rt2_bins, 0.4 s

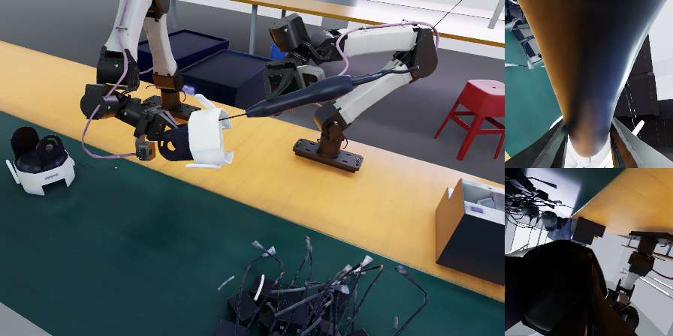R 312 -10 156, -17 94 -30, -91 -27 -31, 3. L 240 185 264, 96 10 -26, 28 -31 91, 35. Camera 881 421 580, -75 -32 -58, -44 90 7

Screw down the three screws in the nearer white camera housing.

0 128 128 128 128 128 128 255 130 124 127 128 129 127 255
